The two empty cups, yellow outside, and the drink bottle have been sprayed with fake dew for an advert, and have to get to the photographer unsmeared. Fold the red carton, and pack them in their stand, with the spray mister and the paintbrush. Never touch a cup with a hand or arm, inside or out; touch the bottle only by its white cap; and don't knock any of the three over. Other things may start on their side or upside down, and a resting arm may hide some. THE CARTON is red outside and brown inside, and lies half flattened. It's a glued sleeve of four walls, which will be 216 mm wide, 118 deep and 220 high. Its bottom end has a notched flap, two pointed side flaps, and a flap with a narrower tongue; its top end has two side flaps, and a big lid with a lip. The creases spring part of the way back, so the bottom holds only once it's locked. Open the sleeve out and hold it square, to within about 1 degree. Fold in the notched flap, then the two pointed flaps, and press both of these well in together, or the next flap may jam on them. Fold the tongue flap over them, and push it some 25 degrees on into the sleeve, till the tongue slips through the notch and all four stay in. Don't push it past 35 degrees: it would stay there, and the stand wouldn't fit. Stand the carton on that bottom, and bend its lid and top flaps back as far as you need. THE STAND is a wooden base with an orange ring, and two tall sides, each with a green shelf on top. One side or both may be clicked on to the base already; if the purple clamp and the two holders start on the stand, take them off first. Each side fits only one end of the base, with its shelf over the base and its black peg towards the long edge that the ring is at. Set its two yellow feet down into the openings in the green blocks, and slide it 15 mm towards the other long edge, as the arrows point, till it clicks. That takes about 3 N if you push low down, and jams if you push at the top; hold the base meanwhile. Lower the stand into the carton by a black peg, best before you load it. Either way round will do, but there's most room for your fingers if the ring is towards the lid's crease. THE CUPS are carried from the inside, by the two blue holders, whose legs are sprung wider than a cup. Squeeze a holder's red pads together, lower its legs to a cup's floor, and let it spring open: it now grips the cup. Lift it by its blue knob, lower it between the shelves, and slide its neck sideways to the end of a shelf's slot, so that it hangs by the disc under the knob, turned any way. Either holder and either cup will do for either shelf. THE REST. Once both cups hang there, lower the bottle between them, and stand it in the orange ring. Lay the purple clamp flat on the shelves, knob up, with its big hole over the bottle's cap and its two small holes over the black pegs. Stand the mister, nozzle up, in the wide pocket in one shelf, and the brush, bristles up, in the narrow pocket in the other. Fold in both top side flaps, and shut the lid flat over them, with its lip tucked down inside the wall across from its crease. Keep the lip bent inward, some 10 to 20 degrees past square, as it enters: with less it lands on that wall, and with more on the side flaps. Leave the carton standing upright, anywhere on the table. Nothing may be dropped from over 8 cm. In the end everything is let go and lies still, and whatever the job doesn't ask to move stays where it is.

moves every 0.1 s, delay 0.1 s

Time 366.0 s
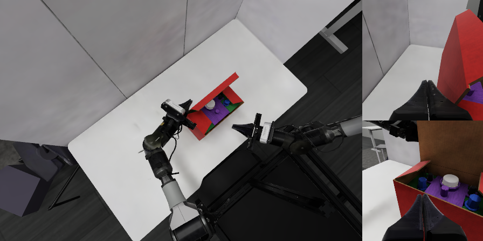C579 R551671280407522531532500595000 L511662303557534575580498440000

L505491495
L504494496
L503497498
L501499499
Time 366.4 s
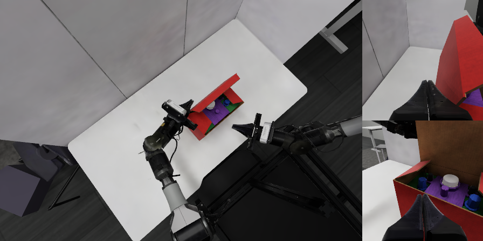C579 R551671280407522531532500595000 L512659302557533575580499439000

L501499499
L507501491493500504500
L513504484487499509500
L518509479483499513500
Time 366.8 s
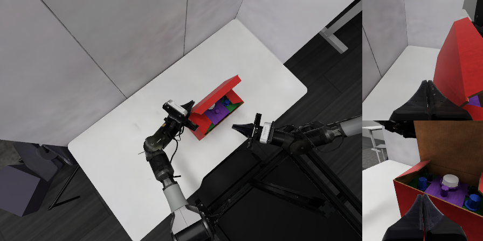C579 R551671280407522531532500595000 L513659301558536573579498439000

L517514478482499515500
L514517481482498515500
L511517483482498515500
L506510490486496512500
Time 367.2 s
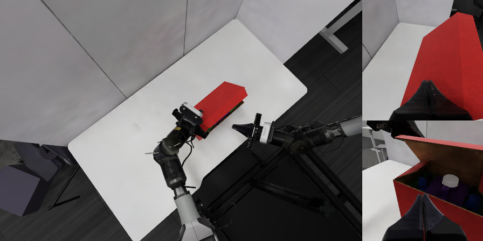C579 R551671280407522531532500595000 L521663292552559562578497438000

L502501496489495509500
L501497504492493504500
L501496510493491501500
L499498517494488498500
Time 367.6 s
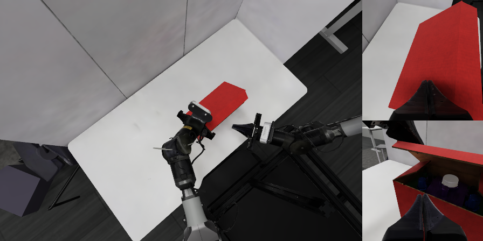C579 R551671280407522531532500595000 L524663290544570556581496441000

L498501522494485497500
L498504525494483497500
L498505527495482497500
L497505528496481497500
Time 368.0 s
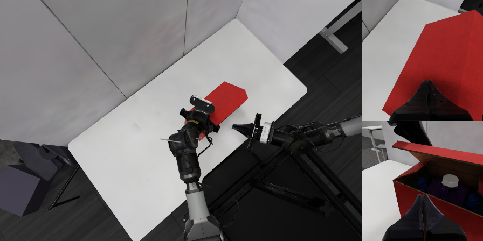C579 R551671280407522531532500595000 L526663294539574554588487454000

L497505529496480497500
L498505529497479497500
L498505528497479497500
L499506528498479496500
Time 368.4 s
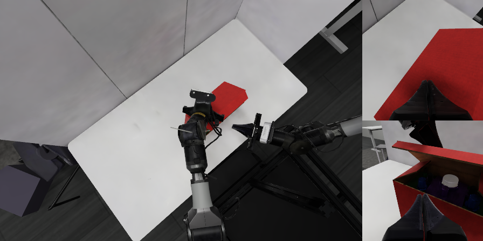C579 R551671280407522531532500595000 L527666300531578555595480474000

L499506528499479496500
L499506528500480496500
L499506528500480497500
L500507527501480497500
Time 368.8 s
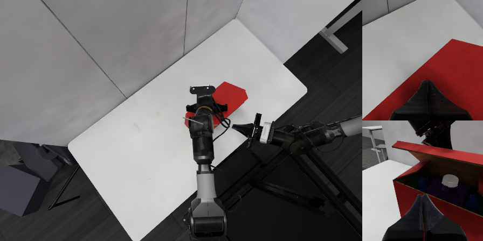C579 R551671280407522531532500595000 L529669306523580556597474497000

L500508526501480497500
L501508525502482497500
L501508524503483497500
L501507522506487499500
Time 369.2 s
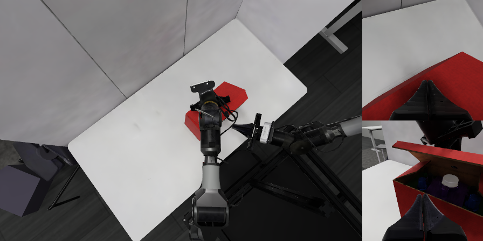C579 R551671280407522531532500595000 L531673311514581556594471518000

L500506521509492500500
L499507517512498503500
L498507514515503505500
L499506509516505507500
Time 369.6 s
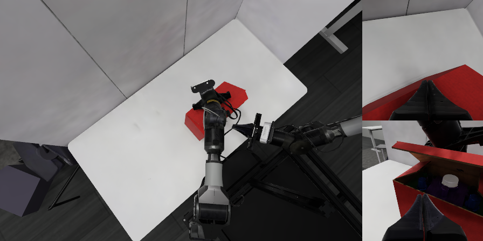C579 R551671280407522531532500595000 L531675316510577563592469524000

L500507506516507508500
L500511504513506508500
L499515503510506507500
L499514503506504506500
